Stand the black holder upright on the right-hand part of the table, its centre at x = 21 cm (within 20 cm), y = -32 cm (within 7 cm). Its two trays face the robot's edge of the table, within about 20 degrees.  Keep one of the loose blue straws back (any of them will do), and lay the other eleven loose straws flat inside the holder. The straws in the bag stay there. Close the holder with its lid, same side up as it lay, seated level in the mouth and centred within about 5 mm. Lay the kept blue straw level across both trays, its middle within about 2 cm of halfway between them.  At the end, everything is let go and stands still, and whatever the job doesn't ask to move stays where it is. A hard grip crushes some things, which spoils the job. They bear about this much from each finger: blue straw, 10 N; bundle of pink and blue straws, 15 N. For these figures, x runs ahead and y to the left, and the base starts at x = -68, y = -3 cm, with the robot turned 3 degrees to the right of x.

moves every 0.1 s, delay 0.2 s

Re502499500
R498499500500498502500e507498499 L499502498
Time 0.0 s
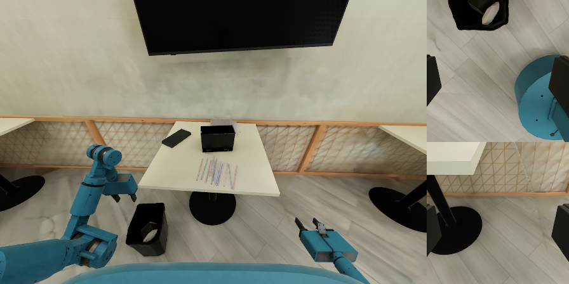C535 R603665331498538592600504501072e609645185 L396661352501600502600499502073e390636297 E500536

R500499500500497503500e515497500 L499502498
R502498500501496503500e524495500
R503498500501495504500e531493500
R505497500500494505500e538491502
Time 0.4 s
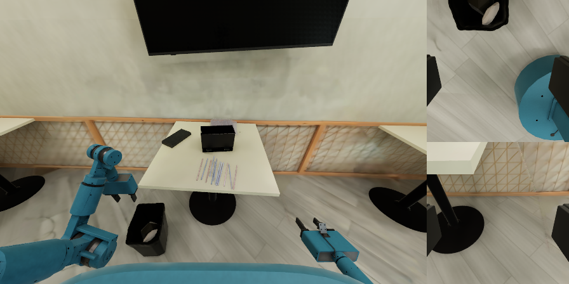C535 R604665331496538592600505503072e612645185 L396661352501600502600499502073e390636297 E500536

R506495500500493505500e544488504
R508494499499493505500e549483505
R510493499498492506500e553479507
R512490499498492506500e556473509
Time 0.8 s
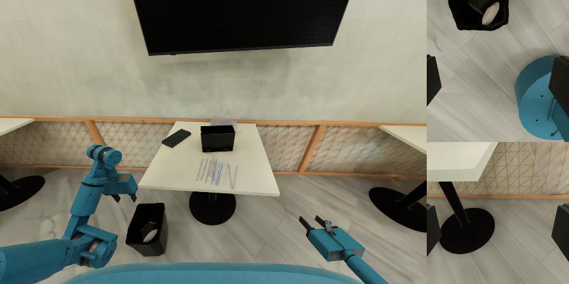C535 R607663332484536592598512512072e631640187 L396661352501600502600499502073e390636297 E500536

R513488499497493507500e558467511
R514486499496492507500e559461514
R516483500495492507500e558455517
R516479500495494507500e555448520
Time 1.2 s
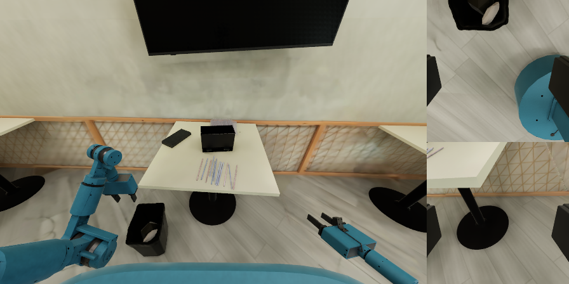C535 R613658332470537588595523522072e655627192 L396661352501600502600499502073e390636297 E500536

R517476501494495507500e552442522
R517475502492495507500e547437525
R516470505492496507500e541432528
R516468507492498507500e534428530
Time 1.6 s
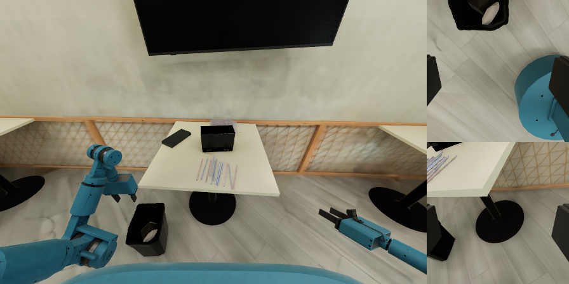C535 R621648333458540582589536528072e678605201 L396661352501600502600499502073e390636297 E500536

R514466508492499507500e526425531
R512465510492500506500e518424532
R511466511492501504500e510425532
R508463514492503505500e503423533
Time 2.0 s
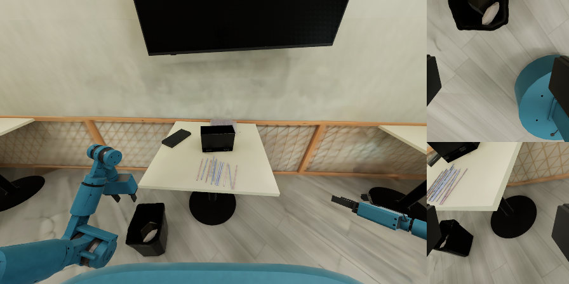C535 R628632337452543576583549525072e692573213 L396661352501600502600499502073e390636297 E500536

R506462516492505505500e495425533
R504462517493505503500e488428531
R501465516494505503500e482433530
R500466517495506503500e476437528
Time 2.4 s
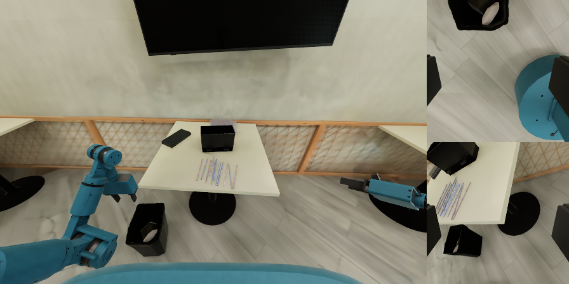C535 R632617343452547574581557516072e693545225 L396661352501600502600499502073e390636297 E500536

R498467517496506502500e472441526
R496470517497506502500e470448524
R496472516498507501500e469454521
R495475514498506501500e468459518
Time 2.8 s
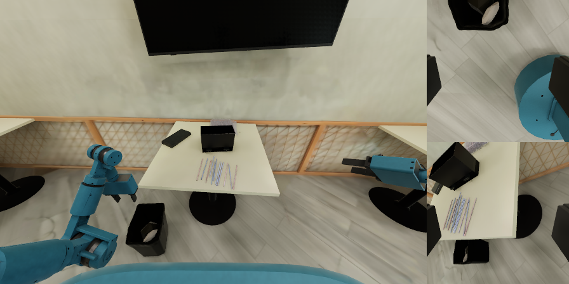C535 R632601351456550575579561505072e684517238 L396661352501600502600499502073e390636297 E500536

R494478513498505501500e469465516
R495482512499505500500e472471514
R495485510500505501500e475477511
R496489507500504501500e480483508
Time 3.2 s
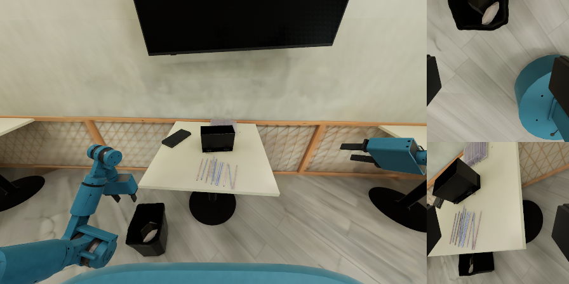C535 R629588359463551578578563496072e669498246 L396661352501600502600499502073e390636297 E500536

R498493504e485488506
R499497502e491494503
Re497498501
R501503499
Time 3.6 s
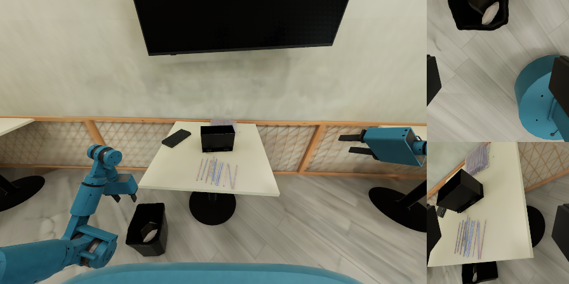C535 R627583362466550579577563493072e662491249 L396661352501600502600499502073e390637297 E500536

R501503499
R500502499
R501502498
R501503498
R501503499
R501503499
R501503499
R501503499
R501502499
R501502499
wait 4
B505499504
B510498508
B514497510
B517496511
B518495512
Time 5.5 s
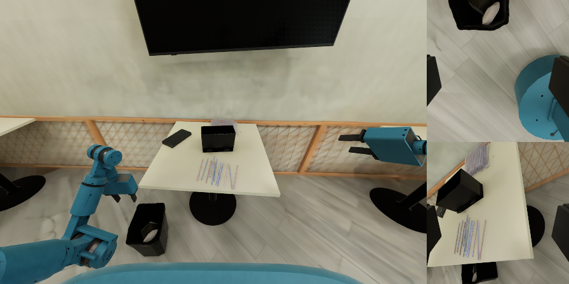C535 R627583363466550579577563493072e661490251 L396661352501600502600499502073e390637297 E500536

B518494512
B519494512
B519494512
B519494512
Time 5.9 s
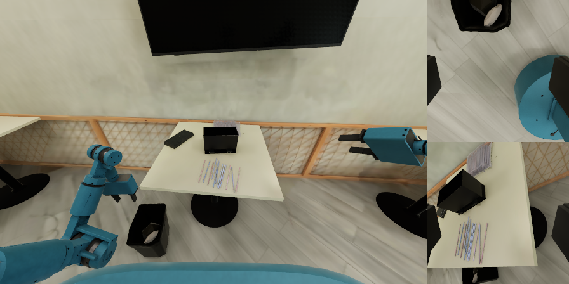C536 R625581362466550579577563493072e659488250 L394659353501600502600499502073e387634298 E500536

B518494512
B518494512
B518495512
B518495512
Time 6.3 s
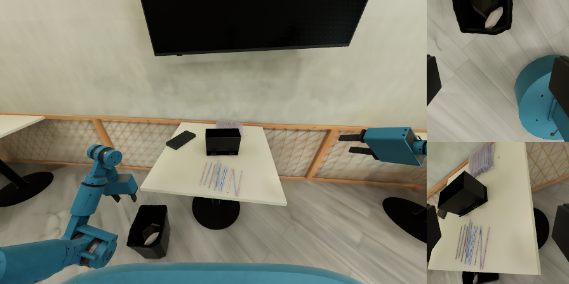C535 R625581362467550580577563492072e657489250 L393659354501600502600499501073e386635299 E500536

B518495512
B518494512
B518494512
B519494512
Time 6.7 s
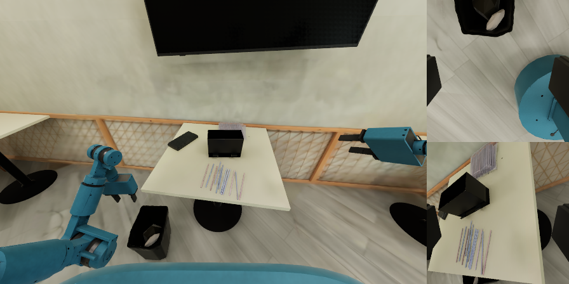C535 R623580365466550579577563493072e657488253 L391658354501600502600499502073e385634299 E500536

B519494512
B519494512
B518495512
B518495512
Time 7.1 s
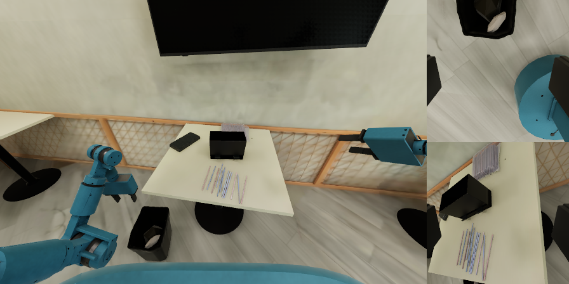C536 R623579361466550580577563493072e656487248 L391657352501600502600499501073e385633297 E500536

B518495512
B518494512
B518494511
B518494512
